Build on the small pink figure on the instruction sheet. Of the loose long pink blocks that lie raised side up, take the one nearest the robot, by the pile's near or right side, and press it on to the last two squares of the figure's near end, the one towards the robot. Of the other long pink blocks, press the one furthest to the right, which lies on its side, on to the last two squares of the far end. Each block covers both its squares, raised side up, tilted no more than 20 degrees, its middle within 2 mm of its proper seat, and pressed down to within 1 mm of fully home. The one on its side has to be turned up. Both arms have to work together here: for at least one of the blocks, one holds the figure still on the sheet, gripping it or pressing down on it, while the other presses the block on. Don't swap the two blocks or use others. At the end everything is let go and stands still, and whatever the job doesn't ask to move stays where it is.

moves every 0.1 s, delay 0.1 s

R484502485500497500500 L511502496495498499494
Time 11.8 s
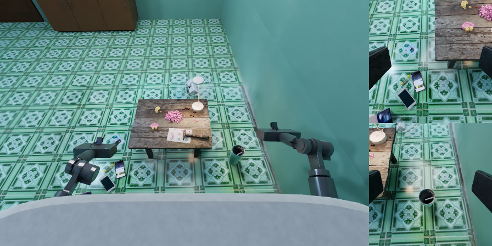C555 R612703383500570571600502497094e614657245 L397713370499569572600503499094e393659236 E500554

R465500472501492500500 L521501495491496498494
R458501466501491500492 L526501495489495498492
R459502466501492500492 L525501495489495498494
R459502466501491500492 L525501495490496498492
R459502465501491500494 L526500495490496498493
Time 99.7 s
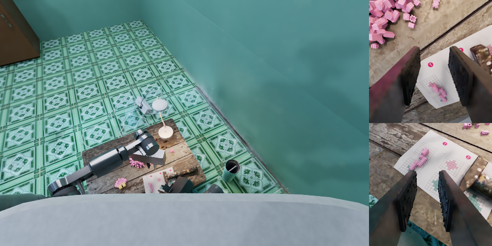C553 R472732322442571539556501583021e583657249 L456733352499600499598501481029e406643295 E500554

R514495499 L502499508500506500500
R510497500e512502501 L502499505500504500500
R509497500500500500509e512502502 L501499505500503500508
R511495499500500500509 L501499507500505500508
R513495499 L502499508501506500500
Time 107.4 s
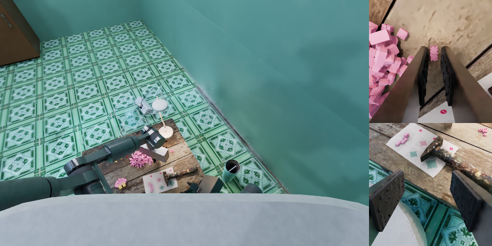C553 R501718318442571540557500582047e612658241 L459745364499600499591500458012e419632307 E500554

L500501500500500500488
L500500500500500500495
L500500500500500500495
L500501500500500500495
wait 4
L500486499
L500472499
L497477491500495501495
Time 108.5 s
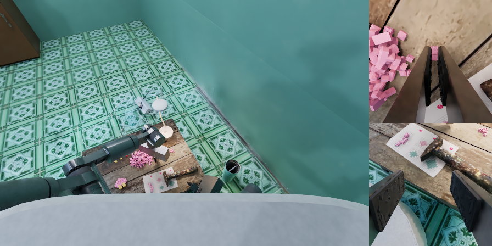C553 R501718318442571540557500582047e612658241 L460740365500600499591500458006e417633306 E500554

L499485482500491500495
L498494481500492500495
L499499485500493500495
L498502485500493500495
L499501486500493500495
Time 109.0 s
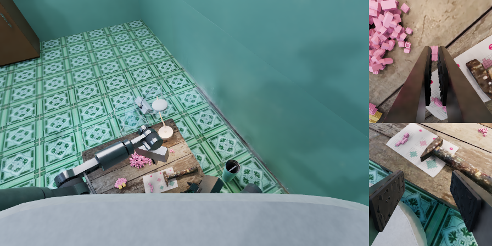C553 R501718318442571540557500582047e612658241 L459735357500600500596500471006e410640299 E500554

L498501486500493501495
L499501492500496500495
L499501491500496500495
L499501487500493500495
L498501485499493500495
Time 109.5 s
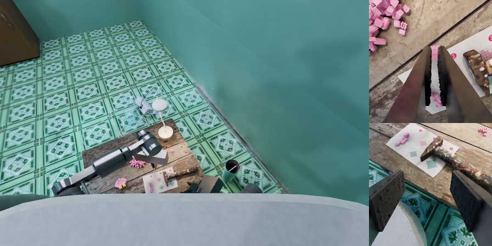C553 R501718318442571540557500582047e612658241 L459735351500600500599500484006e408644293 E500554

L498501485500493500495e494506490
L499501486500493500495
L499501491500497500495
L499501491500496500495
L498501488500493501495
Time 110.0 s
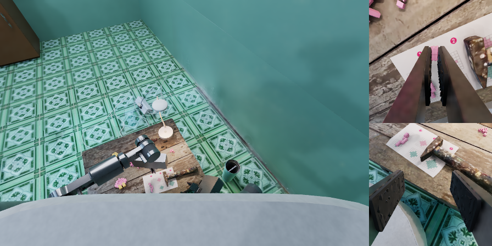C553 R501718318442571540557500582047e612658241 L458735345500600500600500494006e406647287 E500554

L499501485500493500495
L499501485500493500495
L499501485499493500495
L500501491499496500495
L499501491500496500495
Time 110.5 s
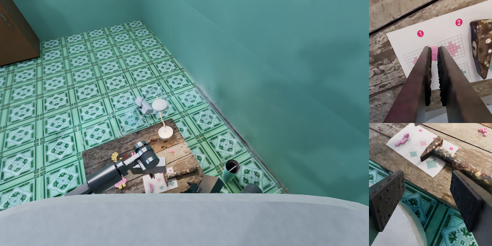C553 R501718318442571540557500582047e612658241 L458735338500600499600501506006e406650280 E500554

L499500488500494500495
L499501485500493500495
L498501486500493500495
L499501486500493500495
L500501492500496500495
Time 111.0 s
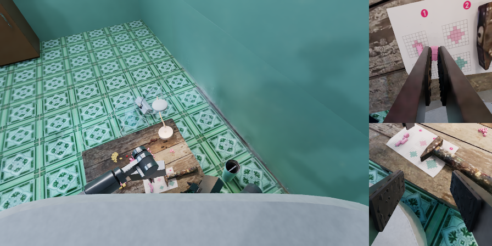C553 R501718318442571540557500582047e612658241 L458735331500600500598500519006e405653274 E500554

L499501492500496500495
L499501490500494500495
L500502488499495501495e498503493
L500501490500495501495e497502494
L500500492500496500495
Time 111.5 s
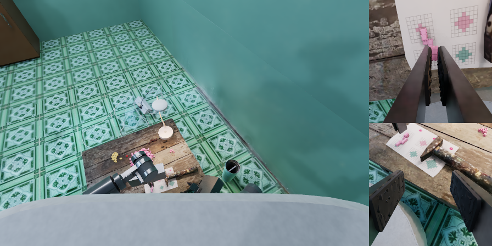C553 R501718318442571540557500582047e612658241 L458735327499600500596501528006e405654270 E500554

L499501492500496500495
L500501493500496500495
L500501494
L500502495
L501502496
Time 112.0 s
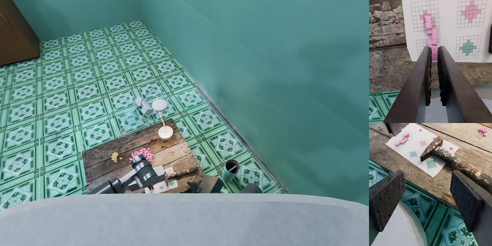C553 R501718318442571540557500582047e612658241 L457735323499600499595501532006e405655267 E500554

L501502496
L501502496
L501503497
L502502497
L501502497
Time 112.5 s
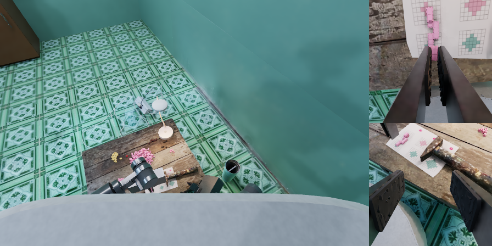C553 R501718318442571540557500582047e612658241 L458736321499600499595501532006e405656265 E500554

L501502497
L501502497
L501502497
L501502497
L501502497
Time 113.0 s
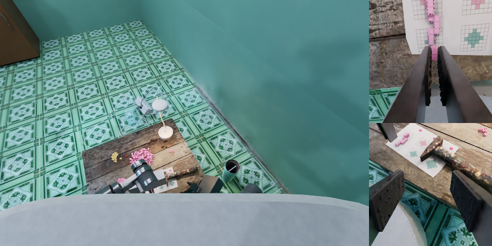C553 R501718318442571540557500582047e612658241 L458737320499600499595501532006e405656264 E500554

L502502496
L501502497
hold
hold
hold
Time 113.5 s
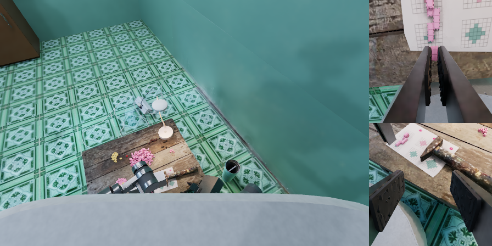C553 R501718318442571540557500582047e612658241 L459738319499600499595501532006e405656263 E500554

hold
L501502503
L502504504500499500495
L502505504
L501504504
L501503504
L501503504
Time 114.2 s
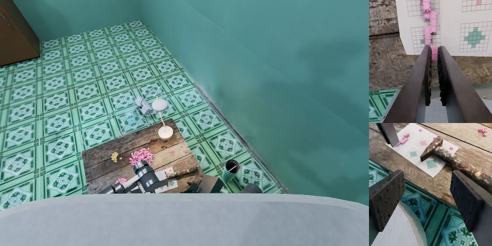C553 R501718318442571540557500582047e612658241 L459740320499600499594501533006e406656264 E500554

L500503503
L500503503
L500503502
L499502501
L498502500
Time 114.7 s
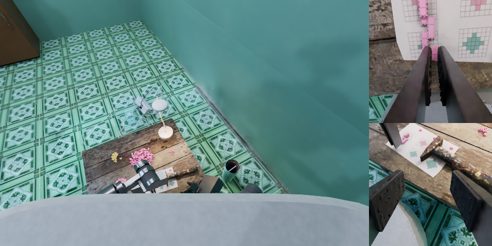C553 R501718318442571540557500582047e612658241 L459741321499600499594501533006e407656265 E500554

L497502500
L497502500
L496502500
L496502500
L496503499
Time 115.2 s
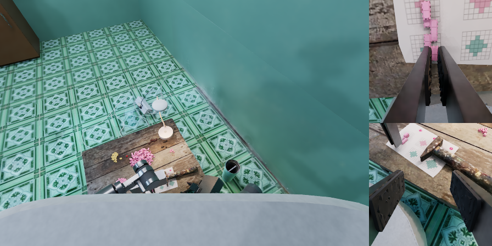C553 R501718318442571540557500582047e612658241 L458742322499600499594501533006e406656265 E500554

L497502499
L498501500
hold
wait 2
L498501500
L497501500
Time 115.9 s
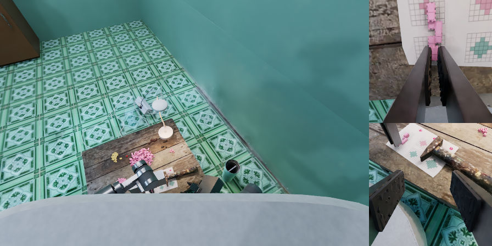C553 R501718318442571540557500582047e612658241 L457743322499600499594501533006e405656265 E500554

L498501500
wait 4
L500501500
L500502501
L500502500
L499502500
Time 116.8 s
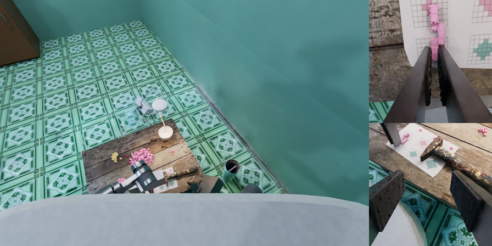C553 R501718318442571540557500582047e612658241 L456743322499600499594501533006e404656265 E500554

L500502500
L499502500
L500502500
L500502500
L500500500
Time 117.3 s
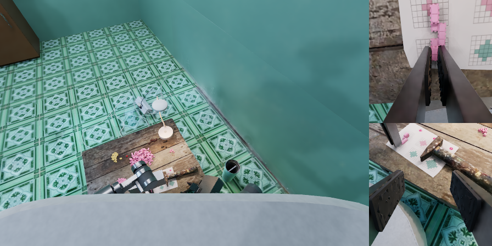C553 R501718318442571540557500582047e612658241 L456744322499600499594501533006e404656265 E500554

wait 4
L500500500
L499500500
hold
L500500499
hold
L500502499
L501503499
L502502500
L501501501
L500499502
L500498502
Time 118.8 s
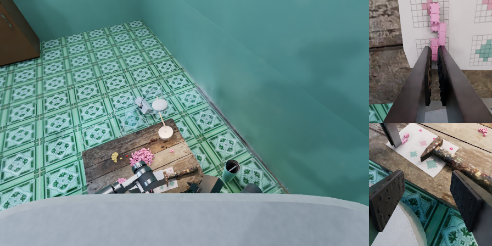C553 R501718318442571540557500582047e612658241 L456744322499600499594501533006e405656265 E500554

L500498501
L498499500
L498501499
L498503498
L500504498
L501504498
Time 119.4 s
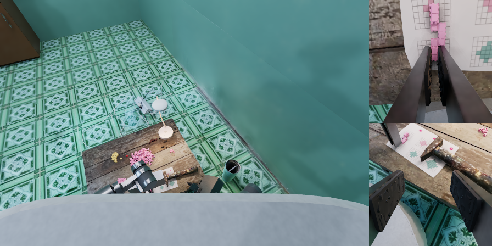C553 R501718318442571540557500582047e612658241 L456744322499600499594501533006e404656265 E500554

L502501498
L500500500
L500500500
hold
hold
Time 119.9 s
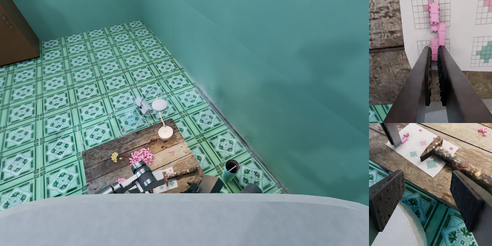C553 R501718318442571540557500582047e612658241 L456744322499600499594501533006e404656265 E500554

L500500500
L499499500
L499498499
L499498499
hold
L499499500
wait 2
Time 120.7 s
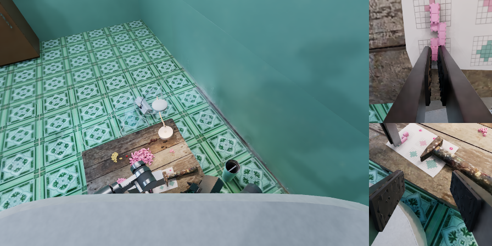C553 R501718318442571540557500582047e612658241 L456744322499600499594501533006e404656265 E500554

hold
hold
L500501499
L500502500
L500503500
L500503500
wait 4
L500500500500500500514
hold
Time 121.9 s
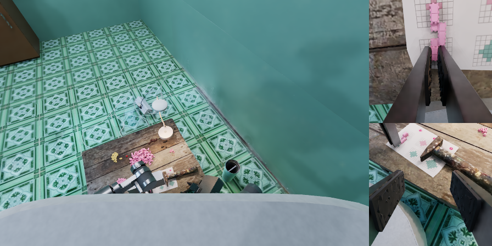C553 R501718318442571540557500582047e612658241 L455744321499600499594501533013e404656265 E500554

L501499500
L500497500500500500494
L500489500500500500495
L500482500
L497481498500500500512
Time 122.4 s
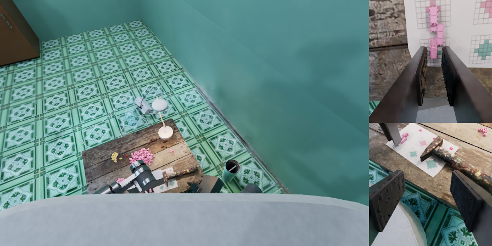C553 R501718318442571540557500582047e612658241 L456740322499600499594501533014e403656264 E500554

L495482496500500500512
L493485494500500500523
L491487493500500500520
L490487492500500500525
L491487493500500500520
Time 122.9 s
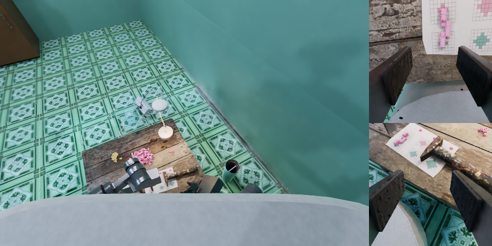C553 R501718318442571540557500582047e612658241 L452731319500600500594500533061e400656262 E500554

L495493496500500500505
L498499498
hold
hold
hold
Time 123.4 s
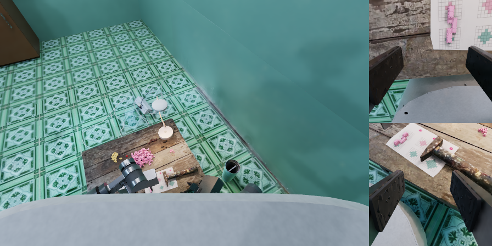C553 R501718318442571540557500582047e612658241 L450730318500600500594501533066e398657261 E500554

hold
hold
hold
hold
hold
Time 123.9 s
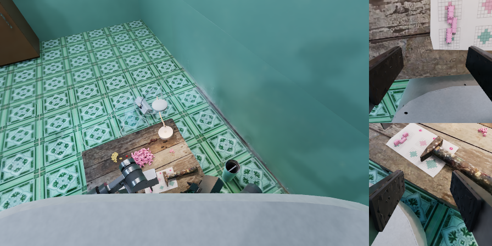C553 R501718318442571540557500582047e612658241 L450730318500600500594500533066e398657261 E500554

hold
hold
hold
hold
hold
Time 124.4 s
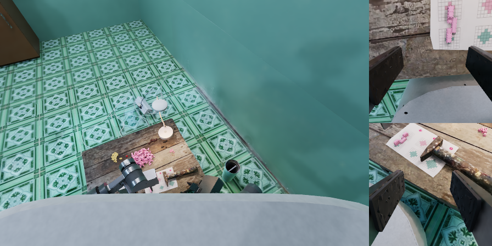C553 R501718318442571540557500582047e612658241 L450730318500600500594500533066e398657261 E500554

done
